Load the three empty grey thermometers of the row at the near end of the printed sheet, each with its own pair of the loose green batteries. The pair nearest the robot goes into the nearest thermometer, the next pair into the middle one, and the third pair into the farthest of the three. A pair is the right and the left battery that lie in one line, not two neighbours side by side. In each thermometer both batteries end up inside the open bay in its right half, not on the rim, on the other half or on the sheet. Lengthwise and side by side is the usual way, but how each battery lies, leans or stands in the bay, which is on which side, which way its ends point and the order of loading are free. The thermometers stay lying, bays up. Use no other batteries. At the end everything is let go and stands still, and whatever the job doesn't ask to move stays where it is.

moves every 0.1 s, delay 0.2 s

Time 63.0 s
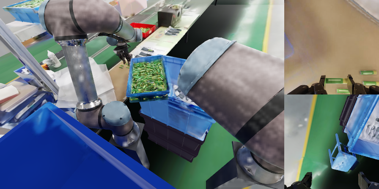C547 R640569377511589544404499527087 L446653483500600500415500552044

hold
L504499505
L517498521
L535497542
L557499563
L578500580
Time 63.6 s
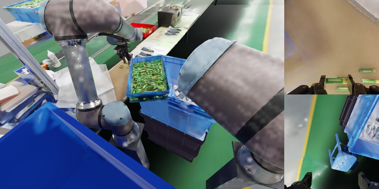C547 R640569377511589544404499527087 L448652486500600500414500552044

L595502588
L578503569
L583506565499501500490
L582508558
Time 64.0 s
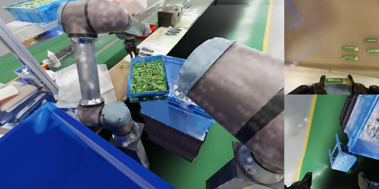C547 R640569377511589544404499527087 L466652505500600500414500552043

L580509552
L567509541
L546507527
L528505515
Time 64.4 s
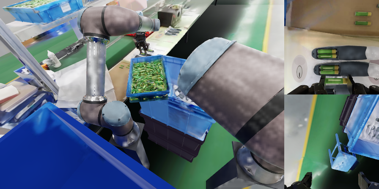C547 R640569377511589544404499527087 L485653519500600500415500552043

L514504507
L507503503
L503503501
L500502500
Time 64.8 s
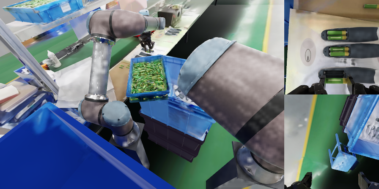C547 R640569377511589544404499527087 L492654523500600500415500553043

L498502499
L498502499
L497502499
L497502499
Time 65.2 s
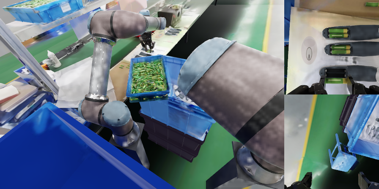C547 R640569377511589544404499527087 L493654523500600499415500553043

L497501499
L498501499
L498501499
L498501499
L498501499
L497506497500501500490
L495515494500502500490
L495519492501503500490
L496516494
L498511496
L499504498
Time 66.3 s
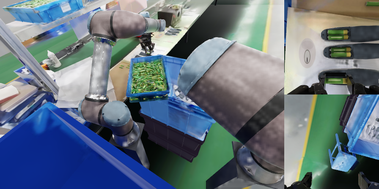C547 R640569377511589544404499527087 L491659521500600499416500554043

hold
hold
hold
hold
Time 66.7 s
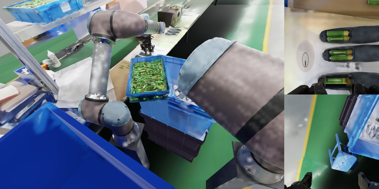C547 R640569377511589544404499527087 L491660521500600500416500555043

hold
hold
hold
hold
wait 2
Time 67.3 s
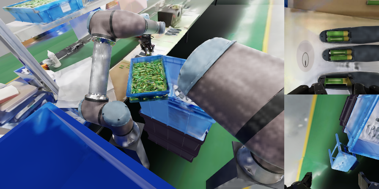C547 R640569377511589544404499527087 L491659521500600500416500555043

hold
L500501500499500500514
L500500500499500500509
L500500500499500500509
L499501500500500500509
L499502500500500500506
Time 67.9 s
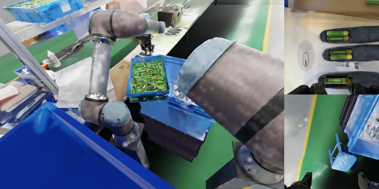C547 R640569377511589544404499527087 L491659521500600500416500555046

L499503500
L499503500
L499503499
L499502499
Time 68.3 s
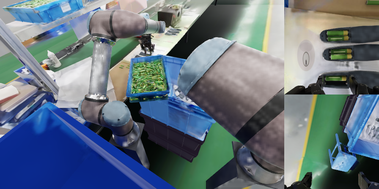C547 R640569377511589544404499527087 L491659521500600500416500555052

L499502499
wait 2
L495485494
L486452479
L477420463
L475412457
L479430464
L486453475
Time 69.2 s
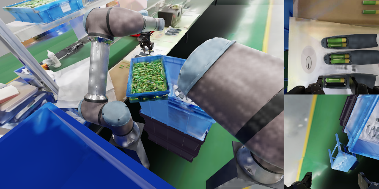C547 R640569377511589544404499527087 L488647516500600500416500555052

L492474486
L496487493
L498494496
L499497498
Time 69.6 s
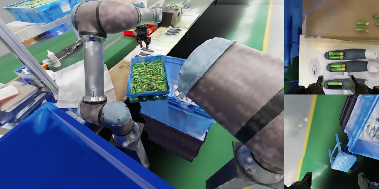C547 R640569377511589544404499527087 L485636510500600500416500555052

L499498499
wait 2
L461518497495498504500
L379558482485495511500
L382557482485495511500
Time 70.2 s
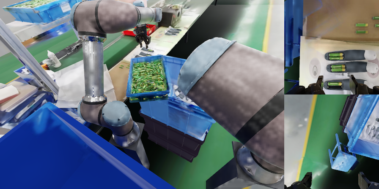C547 R640569377511589544404499527087 L484636509499600500416500555052

L399551483487496510500
L358568461480496512500
L389554466483497509500
L411543471486497507500
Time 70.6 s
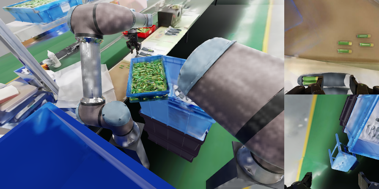C547 R640569377511589544404499527087 L457649506491599488414498552052

L411542464485497506500
L438530473489498504500
L455522479492499503500
L474513487495499502500
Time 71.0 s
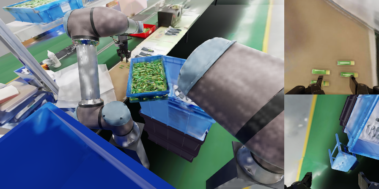C547 R640569377511589544404499527087 L433660497485596475413499550052

L487508493
L494504496
L497503498
L498502499
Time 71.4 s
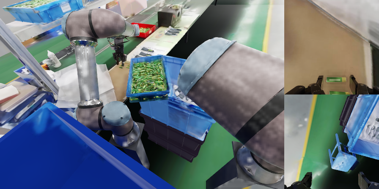C547 R640569377511589544404499527087 L427662495484595472413500549052

L499502499
L499502499
L500502499
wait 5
L500506500
L500514499500501500500
L500518499
L500516499
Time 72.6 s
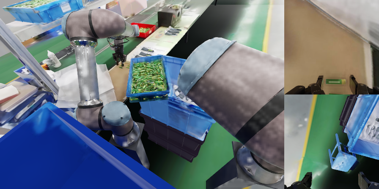C547 R640569377511589544404499527087 L426664494484594471413500549052

L500511500
L500506500
L500503500
hold
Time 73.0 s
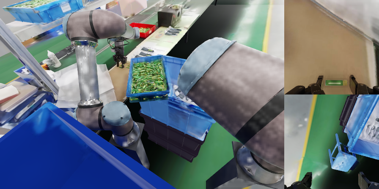C547 R640569377511589544404499527087 L426667494483594471413500549052

hold
hold
hold
L500499501500501500460
L500499501500501500460
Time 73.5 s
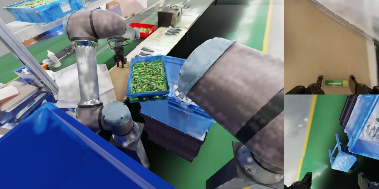C547 R640569377511589544404499527087 L426668494483594471413500550052

L500499501500500500460
hold
L500499500500500500460
L500499500500500500460
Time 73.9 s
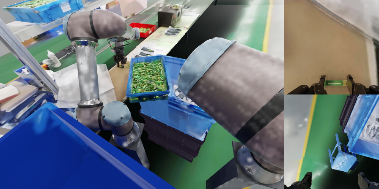C547 R640569377511589544404499527087 L426668494483594471413500550043

L513475495500500500460
L534430482
L545406474
L539416476
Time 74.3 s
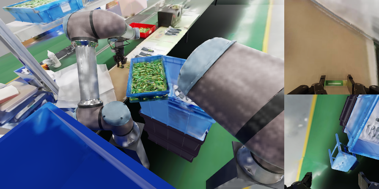C547 R640569377511589544404499527087 L427665493483594471414500550043

L528440482
L515465489
L508482494
L504490497
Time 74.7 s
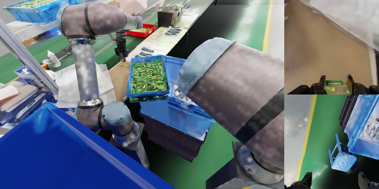C547 R640569377511589544404499527087 L436647488483594471414500550043

L502494498
L501496499
L500497499
L500498500
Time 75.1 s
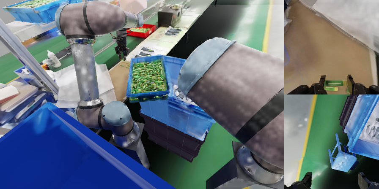C547 R640569377511589544404499527087 L437645488483594471414500550043

L500498500
L500498500
L500498500
L500498500
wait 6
L514504513503500499490
L552513543509501496490
L603524579517503491490
L597524573515503492490
L633529588520504488490
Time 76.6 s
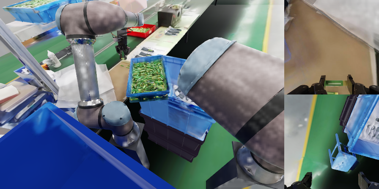C547 R640569377511589544404499527087 L444645493485596476414499550044

L603522564515503491490
L621524566516503488490
L591518547512503491490
L584516540510503492490
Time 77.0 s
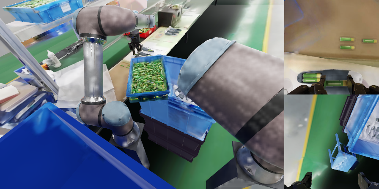C547 R640569377511589544404499527087 L471651513493599491415499552044

L558511525507502494490
L537508516504501496490
L521506508
L511504504
